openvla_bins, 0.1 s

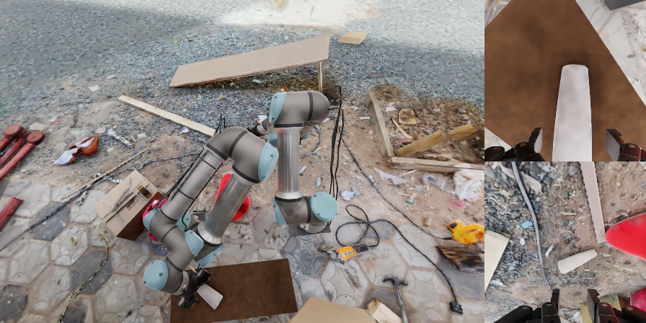R 0 -134 1407, -68 40 62, 11 89 -45, 34. L -158 529 847, 34 61 71, 55 -75 38, 73. Camera 1471, -2 -46 -89

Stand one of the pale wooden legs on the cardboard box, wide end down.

128 128 128 128 128 128 98 128 128 129 128 128 128 215
